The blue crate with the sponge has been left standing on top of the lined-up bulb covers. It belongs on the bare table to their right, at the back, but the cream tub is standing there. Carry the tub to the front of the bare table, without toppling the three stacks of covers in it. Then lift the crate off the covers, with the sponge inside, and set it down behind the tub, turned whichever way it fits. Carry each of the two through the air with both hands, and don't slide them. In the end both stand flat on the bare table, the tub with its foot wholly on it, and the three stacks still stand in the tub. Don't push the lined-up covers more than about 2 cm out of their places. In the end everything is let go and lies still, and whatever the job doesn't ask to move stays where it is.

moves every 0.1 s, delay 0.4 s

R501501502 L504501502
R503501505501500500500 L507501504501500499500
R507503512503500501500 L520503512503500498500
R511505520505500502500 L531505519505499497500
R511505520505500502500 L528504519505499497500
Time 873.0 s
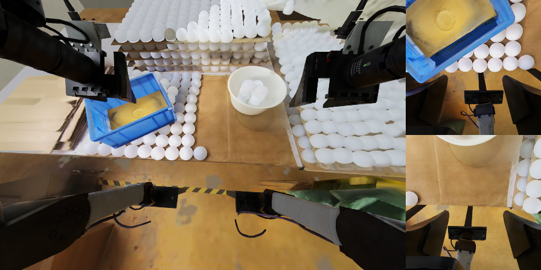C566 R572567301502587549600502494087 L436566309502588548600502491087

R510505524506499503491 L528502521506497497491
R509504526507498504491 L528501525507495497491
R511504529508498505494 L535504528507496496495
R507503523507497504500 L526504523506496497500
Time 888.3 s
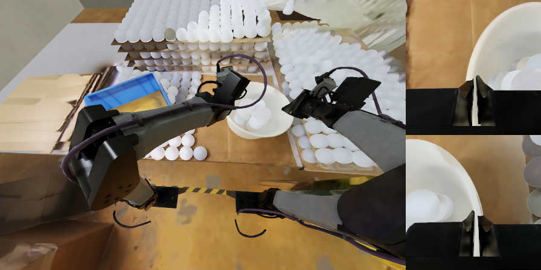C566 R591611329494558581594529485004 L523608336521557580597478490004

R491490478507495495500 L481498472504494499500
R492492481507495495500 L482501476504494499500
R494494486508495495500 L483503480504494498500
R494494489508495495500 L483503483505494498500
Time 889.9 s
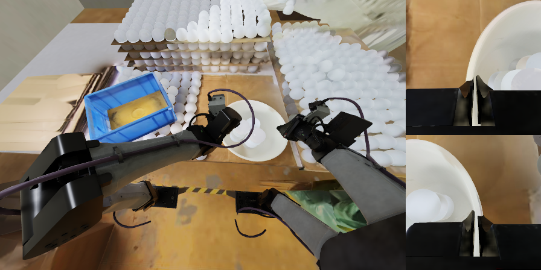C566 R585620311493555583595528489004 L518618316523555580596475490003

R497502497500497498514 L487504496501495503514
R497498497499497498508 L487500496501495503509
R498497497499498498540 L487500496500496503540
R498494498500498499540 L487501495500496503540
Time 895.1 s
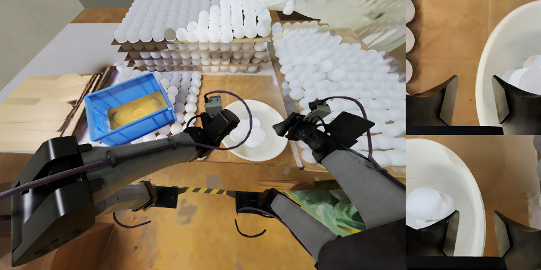C566 R585617311493553584597525493054 L513618315518556581597478494054

R471462489492497506500 L463438494499496503500
R461479493491496506500 L455458495498495505500
R456493497490497506500 L451473498497494506500
R459502499490500505500 L451483498497495506500
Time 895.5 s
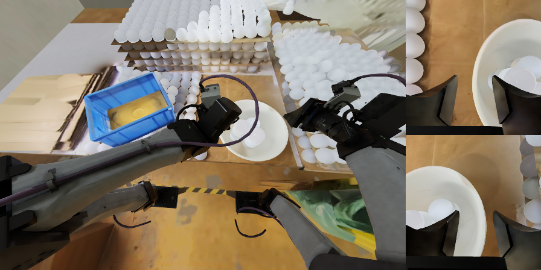C566 R587596312494548587598521495054 L511600313519554582597475494054

R463506502491502504500 L455488499498496506500
R466504505493503503500 L457489499499497504500
R467503508494504502500 L459492499498498503500
R481503507495506501500 L472500499497500503500
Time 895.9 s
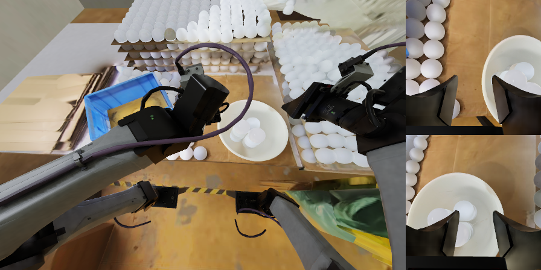C566 R574584313484549586597523505054 L498586312513553583597476500054

R482503509496506500500 L473505498496501504500
R479504512497506500500 L472508497496502504500
R471505515497504500500 L464506498496500504500
R480505515498505500500 L474503498497502503500
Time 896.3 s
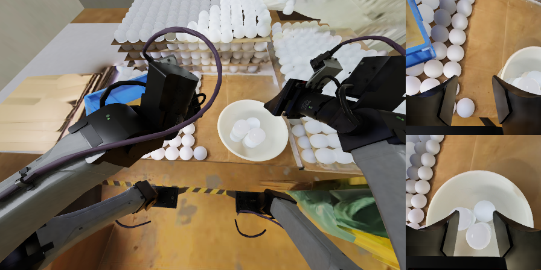C566 R558584315476552582596526512054 L483580312505552585597477508054

R483504519499506499500 L476502499497502502500
R479503521499506499500 L474505499497502503500
R470501524500504499500 L466506499496501503500
R479502520500504500500 L477504499497503502500
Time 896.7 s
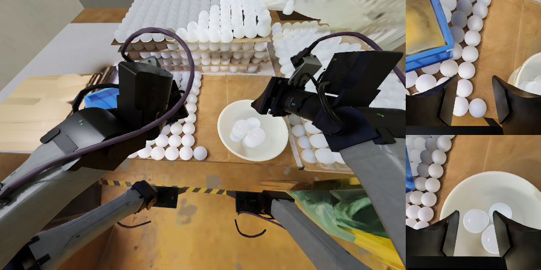C566 R547584316472553580595527516054 L471581312499553585597480514054

R481503521500506500500 L478503499498504502500
R477502521501505500500 L476505499497504502500
R468502524501504499500 L467505500497502502500
R476503521501504499500 L478502501498503501500
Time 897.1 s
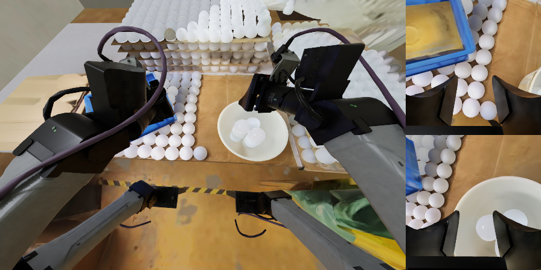C566 R536584320469554578594527520054 L460581311493554584596482520054

R478503522501505499500 L481503501498505501500
R476502523501505500500 L478504501498505501500
R468502525501504500500 L469504501498503501500
R475504521501504500500 L479502502499504501500
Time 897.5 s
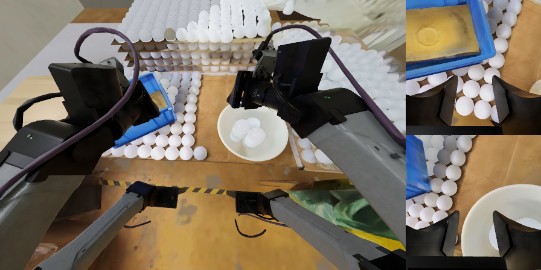C566 R526584323465554576593527523054 L448581311487554583595484526054

R476505521501504499500 L482501503500506501500
R474504522501504499500 L478501504500506501500
R465503525501503499500 L468500504501503501500
R473506520501504500500 L478498506502505501500
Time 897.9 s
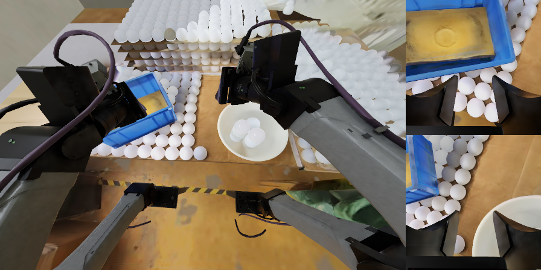C566 R515583327462554575592527527054 L437582310482556581594485531054

R474508520500504500500 L480498509502506501500
R472507521500504499500 L476498511502506501500
R463505525501503499500 L466498511502504501500
R473509520500503499500 L475495513503505501500
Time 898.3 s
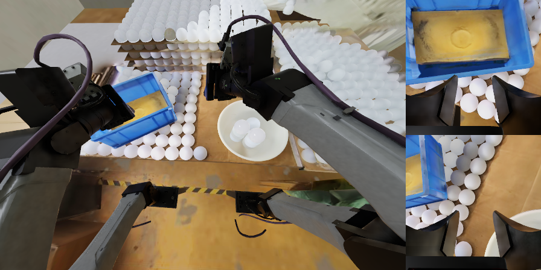C566 R504583331459554574591527531054 L427583308478557579592487536054

R474512519499504499500 L476492516505506502500
R472511520499504499500 L471488517506506503500
R463509523500503499500 L461484515507504504500
R472513517499503498500 L469483516507504504500
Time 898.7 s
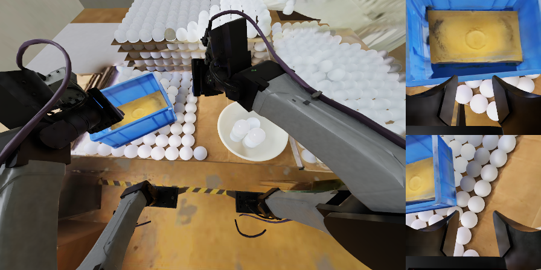C566 R493582334456553572590527535054 L417585306474560576591488540054

R474517516498503497500 L470480518508505505500
R473517518498503497500 L466478518508505506500
R465516521498502497500 L456479517507503506500
R473522514496503497500 L465481516507504506500
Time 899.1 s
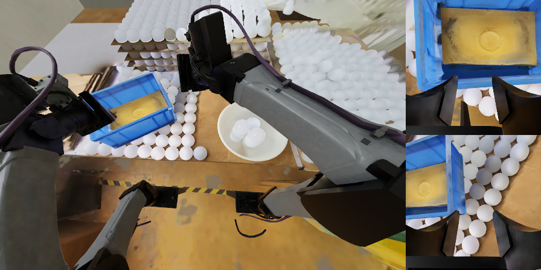C566 R482581339452551571588528539054 L407588306473563573589488544054

R474527513495503495500 L466483517507504506500
R476528513495503495500 L466483516507504506500
R472526516496503495500 L461483516507503506500
R477529512495503495500 L465484516507504506500
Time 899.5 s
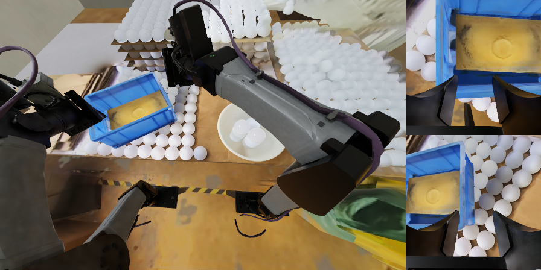C566 R471579343448548571585528544054 L398588306469563572587489547054

R484533511495504494500 L471486517507505506500
R489535510495505494500 L476488518507505506500
R492535510496505494500 L478489517507505506500
R493534509496505494500 L480489517507505506500
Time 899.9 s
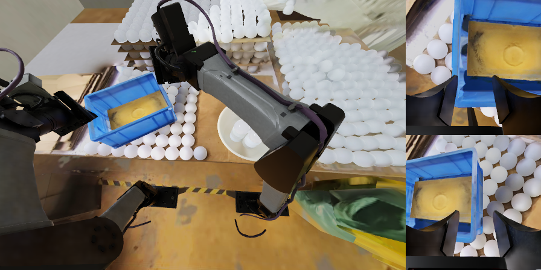C566 R461579347445548569584528547054 L389589306467563570586490550054

R494533509496505494500 L481489516507505505500
R495531509497505494500 L482491515506505505500
R497530509497505494500 L484491515506505504500
R499532508497505494500 L486492515506505504500
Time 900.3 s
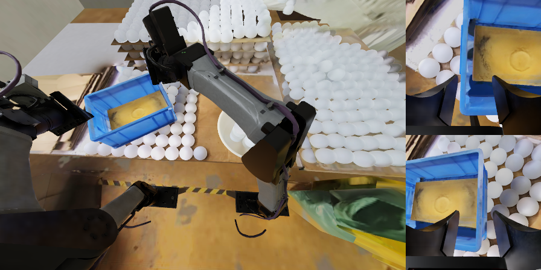C566 R456581348445549567583528548054 L384590307465562570586490551054

R499534508497506493500 L487494515506505504500
R500533508497506493500 L488494514506505504500
R500532507497505494500 L489495513505505504500
R501530507497505494500 L490496512505505503500
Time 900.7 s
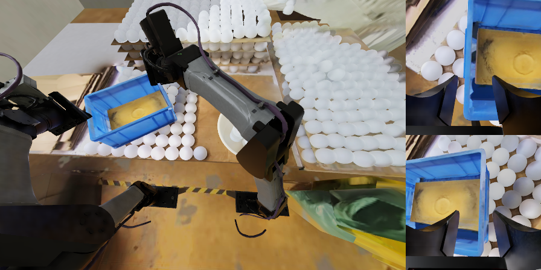C566 R454583349444549567583528548054 L382590308465561570585491551054

R503528507497505494500 L491497512504505502500
R503528506497505494500 L492498511504505502500
R503528506497505494500 L492498511504505502500
R503528506497505494500 L492497511504505502500
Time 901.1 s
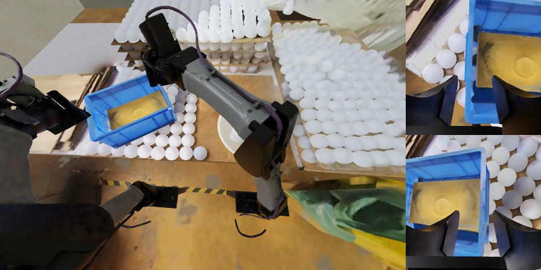C566 R453584350445550567583528548054 L381590309463560571586492551054

R503528506497505494500 L492497511504505502500
R503528506497505494500 L492497511504505502500
R502525506498505495500 L492497511504505502500
R502518503498504496500 L492497511504505502500
R501507501 L494497509504504502500
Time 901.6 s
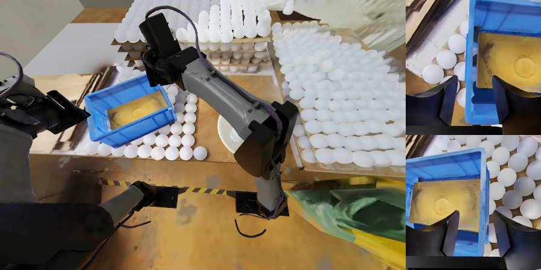C566 R453585350445550567583527548054 L381590309463560571586492551054

L496494507503503502500
L498493505503502502500
L499495503
L499496502
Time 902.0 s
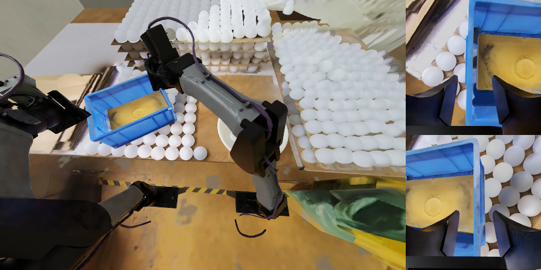C566 R453591351450554568586524545054 L380591310465559573587491549054

L499496502
L499497501
L499497501
L499497501
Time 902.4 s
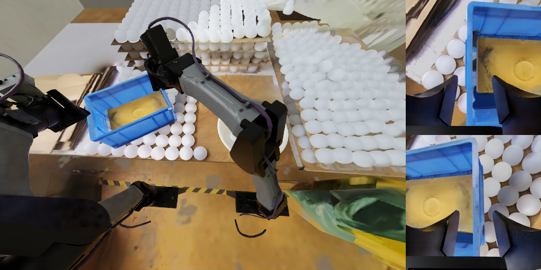C566 R454591351451554568587524544054 L379590311465557574587491548054

L499497501
L499497501
L499497501
L499497501
L499498501
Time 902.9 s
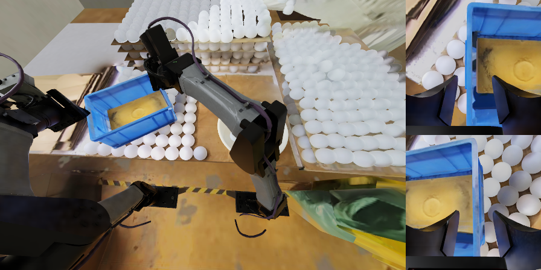C566 R454591351451554568587524544054 L379590312465557575588491547054

L499498501
L499498500
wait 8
R498504501 L498503501
R496508503501499499500 L497507503
R490519506502499498500 L494518505
R485528509503499497500 L493530506
R483532511504500497500 L494540507
R483530513506499497500 L495544507
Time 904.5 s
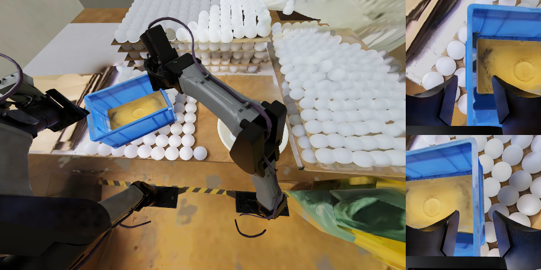C566 R454592351451554568587524543054 L379589312465556575588491547054

R487520513507499498500 L496537507
R491512514508499499500 L498530508
R494503512508500500493 L500520506500500501493
R495499510507500500493 L501515504500500500493
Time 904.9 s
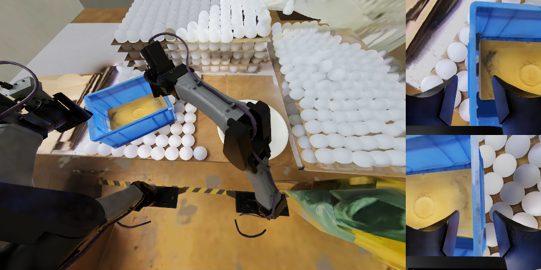C566 R450603352453558566588521543054 L376597314465556575588491547054

R496500508506499500486 L502512502500499500486
R497502506504499499486 L504513500499499499486
R498501506504499499486 L505514499498499498486
R498501505504499499486 L506514499498499497486
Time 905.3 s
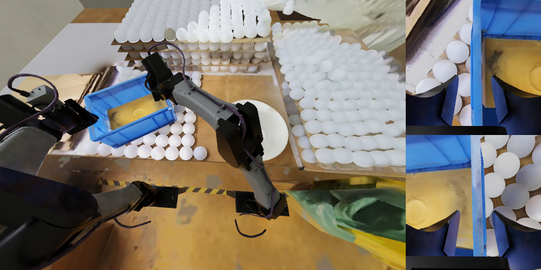C566 R448609354455557568588518543050 L374603315465556575588491547050

R498501504503499500486 L506513499498499497486
R497501504503499500490 L506514498498499497491
R497501503503499500495 L505514498497499498500
R497501503503499500500 L504514497497499498500
